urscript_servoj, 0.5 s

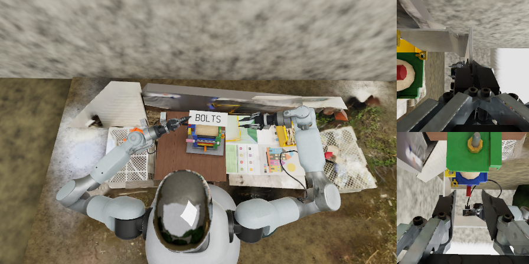R joints -19 23 -2 84 -139 10 84, 458 -241 350, 6 86 -50, -100 6 0, 28. L joints 36 -29 11 -114 -148 23 3, 470 22 393, 44 -90 1, -1 1 100, 3. Camera 63 -34 1337, 33 1 -94, 3 -100 0
servoj([-0.3334, 0.4023, -0.0422, 1.4581, -2.4229, 0.1698, 1.4744]) # right
rq_move(179) # right
servoj([0.6303, -0.5075, 0.1870, -1.9878, -2.5889, 0.3968, 0.0579]) # left
rq_move(247) # left

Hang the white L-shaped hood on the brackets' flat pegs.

rq_move(177) # right
servoj([0.6436, -0.5155, 0.1937, -1.9708, -2.5670, 0.4037, 0.0748]) # left
rq_move(255) # left
